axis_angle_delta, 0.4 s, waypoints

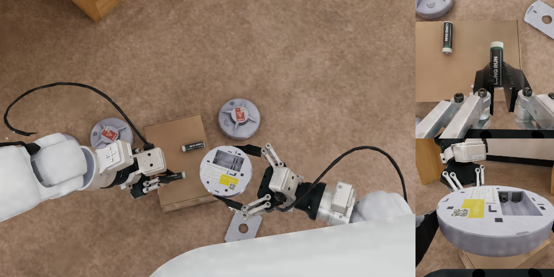R 334 -27 226, 49 85 -17, 87 -50 0, 97. L 363 71 126, 2 -56 -83, -100 -4 0, 13. Camera 102 37 1192, 30 -5 -95, -16 -99 0

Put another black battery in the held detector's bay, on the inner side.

right position: 0.5 0.8 -0.1; gripper: 5.6
left position: 2.6 -1.0 6.5; rotation: 0.27 -0.14 -0.95 10.2; gripper: 0.0
